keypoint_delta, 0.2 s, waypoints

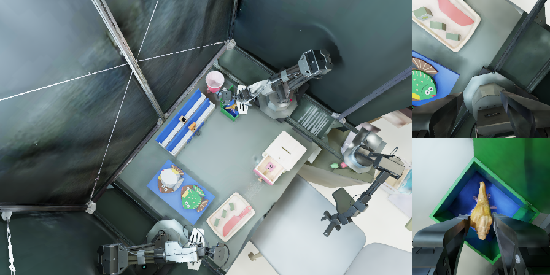R 150 1455 503, -29 96 -1, 1 1 100, 27. L -55 1277 -172, 0 100 -1, -14 -1 -99, 52. Camera 1511, -1 97 22, 100 1 0

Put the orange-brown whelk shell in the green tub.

R499504499506502513505501492 L500500500500500496501500504
